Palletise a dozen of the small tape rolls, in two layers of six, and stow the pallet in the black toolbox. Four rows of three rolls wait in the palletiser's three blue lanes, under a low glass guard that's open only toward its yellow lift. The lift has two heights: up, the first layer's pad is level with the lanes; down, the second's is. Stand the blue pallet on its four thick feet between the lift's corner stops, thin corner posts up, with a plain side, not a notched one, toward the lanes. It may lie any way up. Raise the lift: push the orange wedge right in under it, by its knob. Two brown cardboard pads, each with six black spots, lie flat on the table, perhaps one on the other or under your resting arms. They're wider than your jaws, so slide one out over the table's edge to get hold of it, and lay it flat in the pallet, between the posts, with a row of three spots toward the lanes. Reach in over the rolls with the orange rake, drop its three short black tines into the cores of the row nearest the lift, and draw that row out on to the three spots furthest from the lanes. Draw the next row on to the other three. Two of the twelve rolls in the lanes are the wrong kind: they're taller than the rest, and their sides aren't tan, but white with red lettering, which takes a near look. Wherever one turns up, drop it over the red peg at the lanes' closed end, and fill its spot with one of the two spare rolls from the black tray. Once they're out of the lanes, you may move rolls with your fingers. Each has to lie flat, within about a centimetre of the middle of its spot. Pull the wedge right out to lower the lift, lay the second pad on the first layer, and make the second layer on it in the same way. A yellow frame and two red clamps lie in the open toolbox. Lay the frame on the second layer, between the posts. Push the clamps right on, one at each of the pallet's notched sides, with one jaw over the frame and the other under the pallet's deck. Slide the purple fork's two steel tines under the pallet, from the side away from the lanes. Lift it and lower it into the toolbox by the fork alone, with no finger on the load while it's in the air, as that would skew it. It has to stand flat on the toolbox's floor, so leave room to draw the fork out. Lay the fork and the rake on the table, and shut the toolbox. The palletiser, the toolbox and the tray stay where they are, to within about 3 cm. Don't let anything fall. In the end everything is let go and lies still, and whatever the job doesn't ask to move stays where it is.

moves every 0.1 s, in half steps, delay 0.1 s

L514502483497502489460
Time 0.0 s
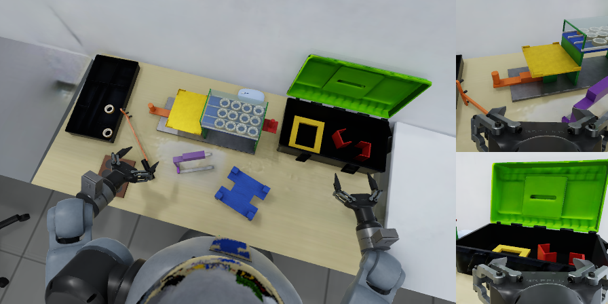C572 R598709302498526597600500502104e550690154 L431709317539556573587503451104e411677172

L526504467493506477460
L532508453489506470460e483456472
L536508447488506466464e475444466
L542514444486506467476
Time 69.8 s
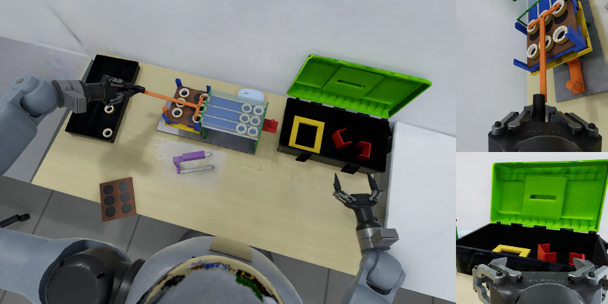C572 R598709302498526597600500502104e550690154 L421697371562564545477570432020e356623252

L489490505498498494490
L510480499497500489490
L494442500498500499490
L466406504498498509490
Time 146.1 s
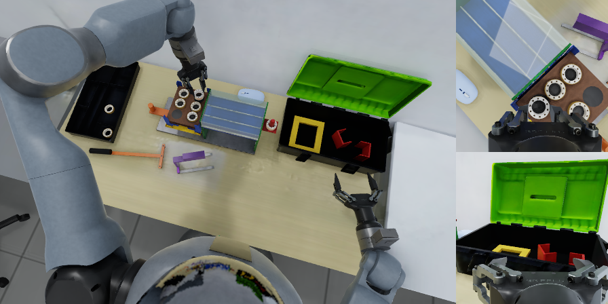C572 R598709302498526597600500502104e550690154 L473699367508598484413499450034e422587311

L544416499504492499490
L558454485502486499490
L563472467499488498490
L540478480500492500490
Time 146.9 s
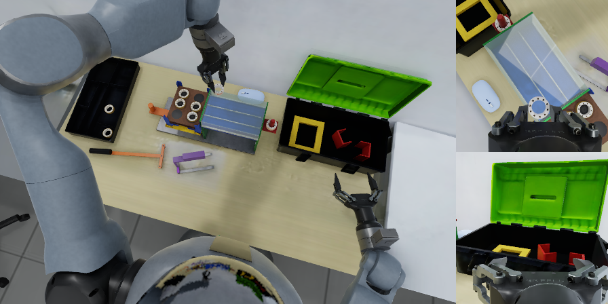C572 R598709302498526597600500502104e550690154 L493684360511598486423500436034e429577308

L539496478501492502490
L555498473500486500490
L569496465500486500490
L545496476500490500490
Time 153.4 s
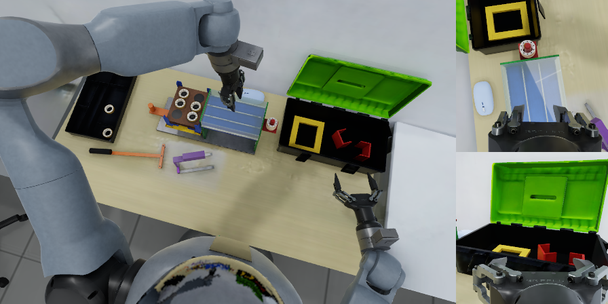C572 R598709302498526597600500502104e550690154 L504682346515599492458499409047e422575305

L426496518500492500500
L453498510
L452498508500496500500
L438496510500494500500
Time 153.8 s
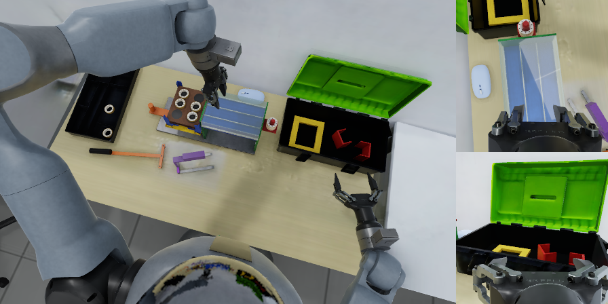C572 R598709302498526597600500502104e550690154 L492682349516598493462499408047e415573301

L427496514500492500500
L452496508
L452496508500494500500
L441498511500494500500
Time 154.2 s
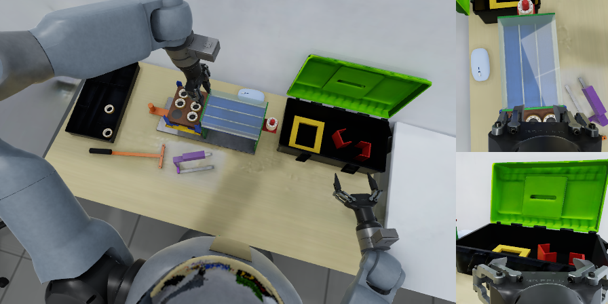C572 R598709302498526597600500502104e550690154 L480682351516599494466499406047e407574298

L429498515500492500500
L453496510
L453496510502496499500
L439496512502494499500
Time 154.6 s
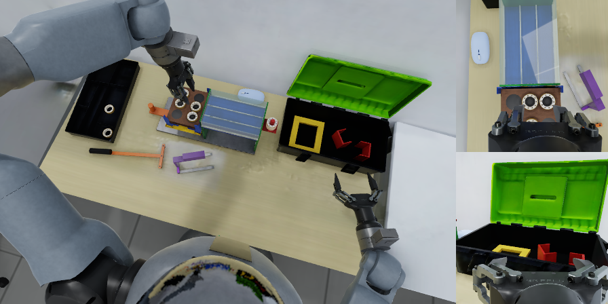C572 R598709302498526597600500502104e550690154 L468682354516599494469500405047e400575295

L427498514499492498500
L453496510
L452496512500494500500
L439496514500494500500
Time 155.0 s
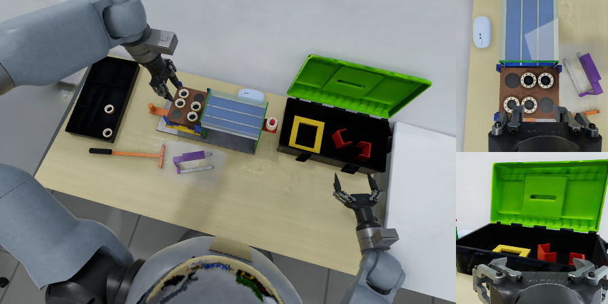C572 R598709302498526597600500502104e550690154 L456682356517598495473500404047e393576291

L426496518500492500500
L450496513500494500500
L452496514502494499500
L439496514502494499500
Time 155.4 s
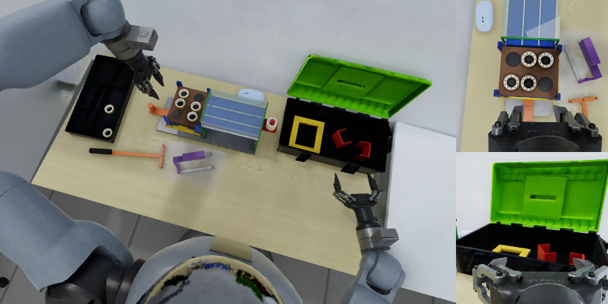C572 R598709302498526597600500502104e550690154 L444682358517599495477499403047e388578288

L427496515500492500500
L452496512500494500500
L450500515500494500500
L438504514500494500500
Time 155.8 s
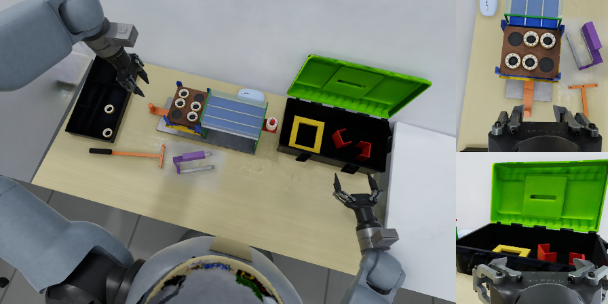C572 R598709302498526597600500502104e550690154 L432682360517599496481499402047e384580285

L426508518502490499500
L452504512502494499500
L455514511500494500500
L445524512500494500500e496508499
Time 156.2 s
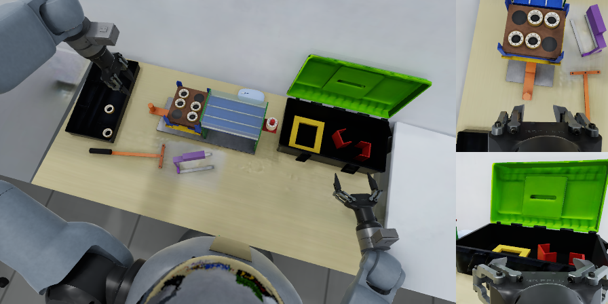C572 R598709302498526597600500502104e550690154 L421684363517599497485500401047e381583283

L431534512500492500500e494512500
L453520510
L457526511500494500500
L450536513
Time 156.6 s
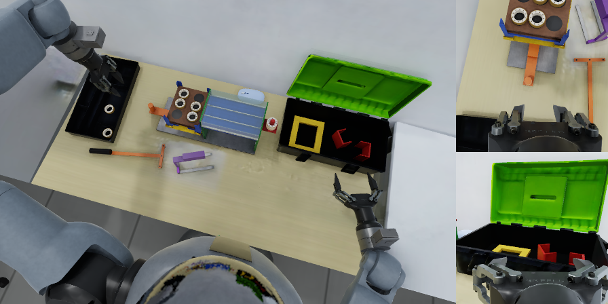C572 R598709302498526597600500502104e550690154 L410690365517599498488500401047e379585283

L438546510500494500500
L457530509500494500500
L461532508500494500500
L455542511
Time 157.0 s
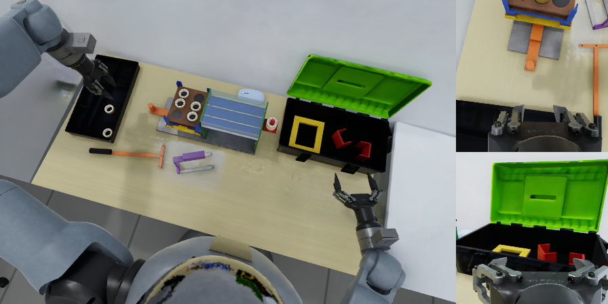C572 R598709302498526597600500502104e550690154 L401697367517599498491500400047e378590285

L447552510500494500500
L463534509500494500500
L466534510500494500500
L460544514
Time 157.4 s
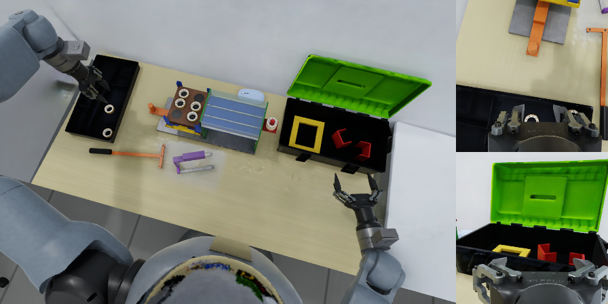C572 R598709302498526597600500502104e550690154 L392706369517599499494500400047e378594287

L452552508500494500500
L465536508
L471530509
L476528509
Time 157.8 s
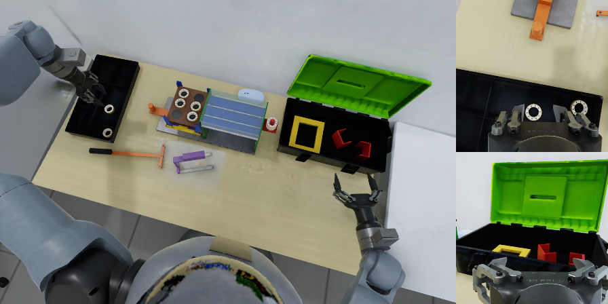C572 R598709302498526597600500502104e550690154 L385715370517598499497500400047e379599290

L477526507500496500500
L481520508
L486516508
L490512507
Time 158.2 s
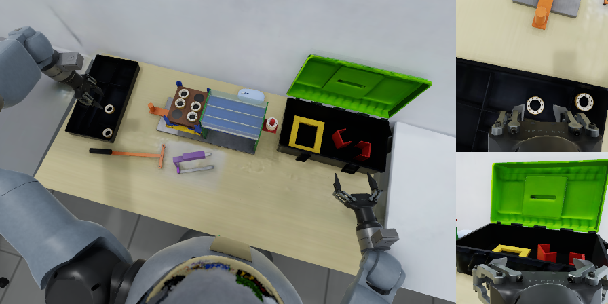C572 R598709302498526597600500502104e550690154 L380721371518598499499500400047e380603293

L493508506
L493506504
L493506506
L495508506
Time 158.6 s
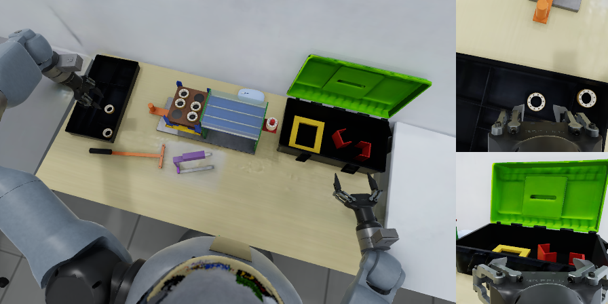C572 R598709302498526597600500502104e550690154 L378723371518598499499500400047e380605294

L495508506500498500500
L497504505
hold
hold
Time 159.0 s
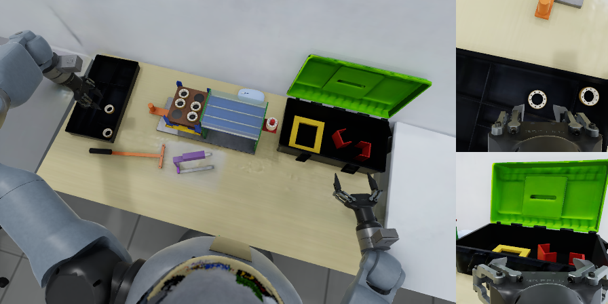C572 R598709302498526597600500502104e550690154 L377724372517598499500500400047e381606295

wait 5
L502514499
L504528499
L506534498
L504532501
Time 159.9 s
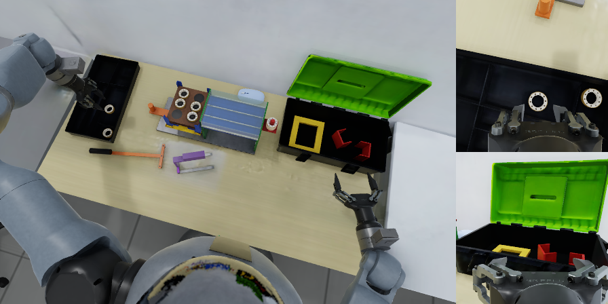C572 R598709302498526597600500502104e550690154 L378728372518598499500499400047e382608296

L504526501
L502522499
L502516501
L501514502
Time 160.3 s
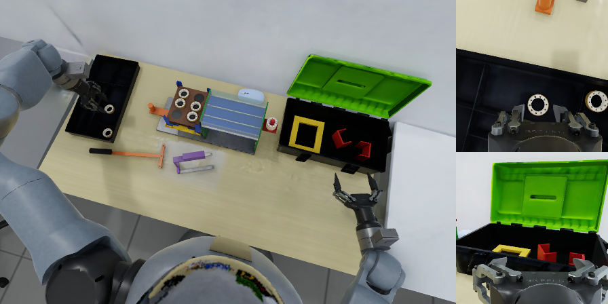C572 R598709302498526597600500502104e550690154 L379733372518598499499499400047e383610298

L501512502
L500512500
L502510501
L502510501
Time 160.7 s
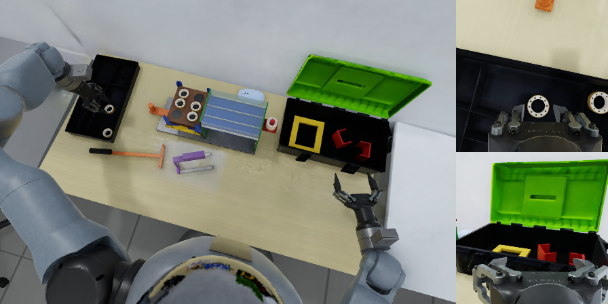C572 R598709302498526597600500502104e550690154 L379735371518598499499499400047e384612298

L501506502
hold
hold
hold
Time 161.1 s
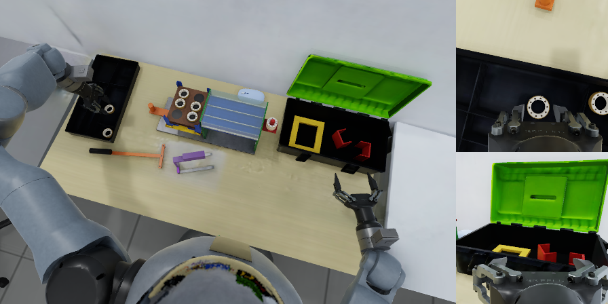C572 R598709302498526597600500502104e550690154 L379736371518598499499499400047e384612299

hold
L501500502500500500460
L500500500500500500460
L500500500500500500464
L499500498500500500466
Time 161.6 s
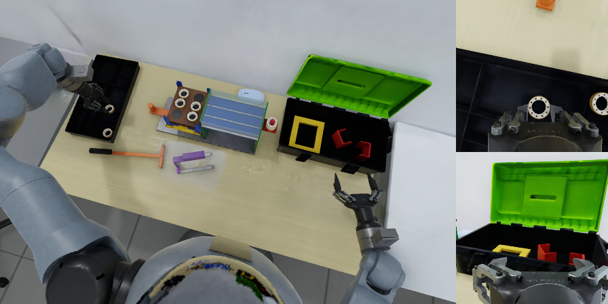C572 R598709302498526597600500502104e550690154 L380736372518598499500500400035e384612299

L499500498500500500466
L499500498500500500466
L499480498
L499458498
L513422500500504500490
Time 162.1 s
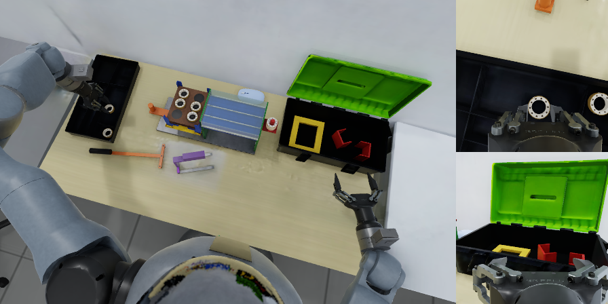C572 R598709302498526597600500502104e550690154 L380734372518598499499500400035e383610298

L527400498500508500490
L549392502502514499490
L558396497502516499490
L567402495499520498490
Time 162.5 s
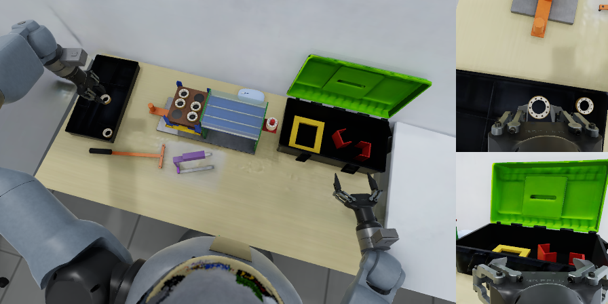C572 R598709302498526597600500502104e550690154 L386714372517599499492500400035e381599293

L572406495499522498490
L585422498500528500490
L597434496500530500490
L593460495500528500490
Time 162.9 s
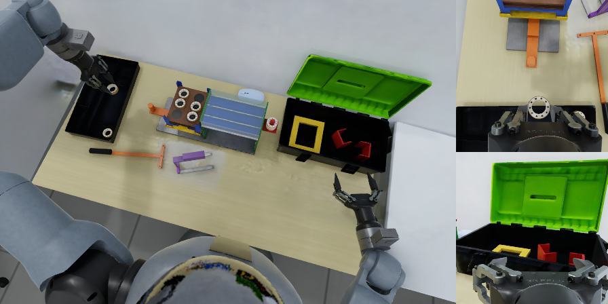C572 R598709302498526597600500502104e550690154 L402696371517598495475500403035e383590290

L578482496500526500490
L571494491500524500490
L549496496500516500490
L549500496500516500490
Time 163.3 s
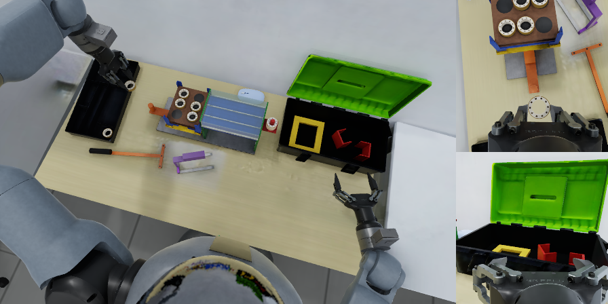C572 R598709302498526597600500502104e550690154 L417692370516598493458500409035e388586293

L559502495500520500490
L574500495498524501490
L549500496499516502490
L549502496500514500490
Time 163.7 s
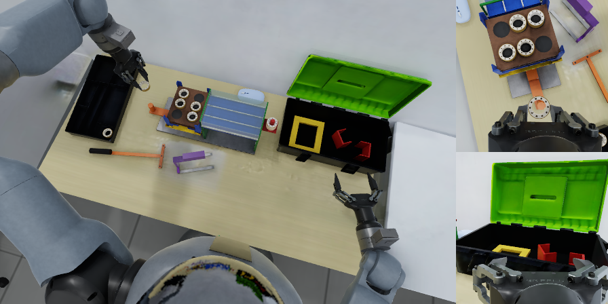C572 R598709302498526597600500502104e550690154 L430692370515598491446500416035e394584297

L560502497500518500490
L574500495500524500490e551484524
L551502495500516500490e541486517
L544504495499516502490
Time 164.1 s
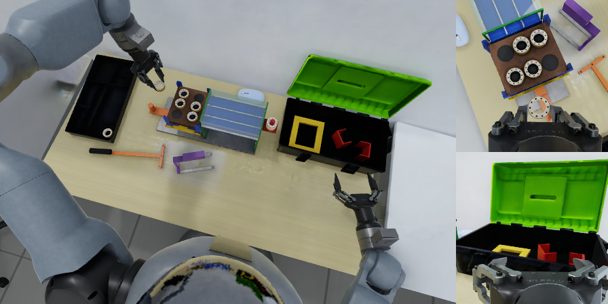C572 R598709302498526597600500502104e550690154 L442691369514598489435501424035e401582300

L558502497499520502490
L572500497500522500490
L548500498500514500490
L546502499500516500490
